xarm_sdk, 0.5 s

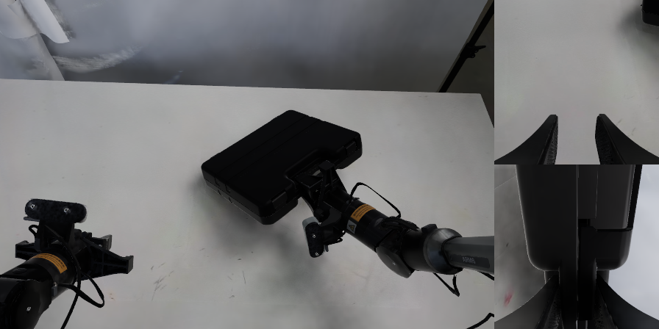R 386 -71 113, 72 57 -39, 32 22 92, 21. L 249 271 162, 65 -8 -76, -13 -99 0, 24. Camera 7 30 747, 56 1 -83, 1 -100 0
right.set_servo_cartesian([386.1, -70.7, 113.4, 112.9, -1.8, 127.7])
right.set_gripper_position(176)
left.set_servo_cartesian([249.1, 271.0, 162.3, -179.7, -40.8, -7.5])
left.set_gripper_position(208)

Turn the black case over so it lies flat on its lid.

right.set_servo_cartesian([379.4, -73.8, 82.6, 113.7, -0.4, 128.5])
right.set_gripper_position(525)
left.set_servo_cartesian([249.0, 271.0, 162.1, -179.7, -40.7, -7.5])
left.set_gripper_position(207)
